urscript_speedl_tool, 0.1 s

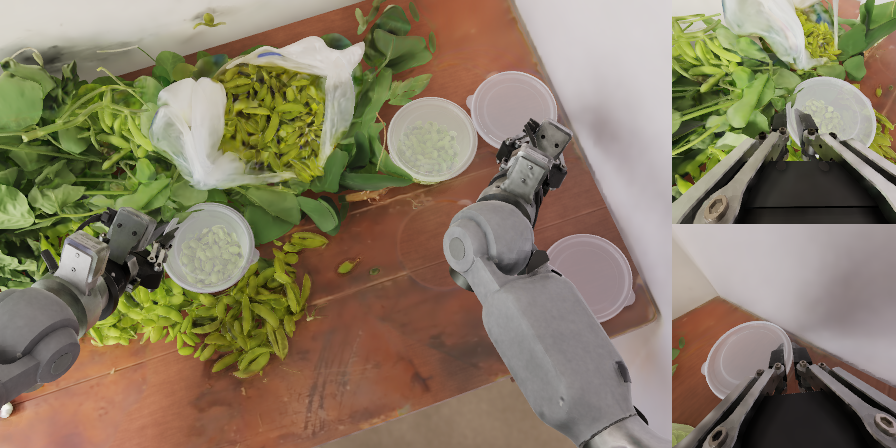R 295 1259 525, 40 57 72, 88 0 -48, 13. L -213 1208 364, 34 71 61, 87 0 -48, 13. Camera 1284, 0 96 29, 100 0 0

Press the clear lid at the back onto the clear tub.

speedl(in_tool([0.015, 0.001, -0.015, 0.00, 0.00, 0.00]), a=5) # right
rq_move(246) # right
speedl(in_tool([0.000, 0.000, 0.000, 0.00, 0.00, 0.00]), a=5) # left
rq_move(243) # left
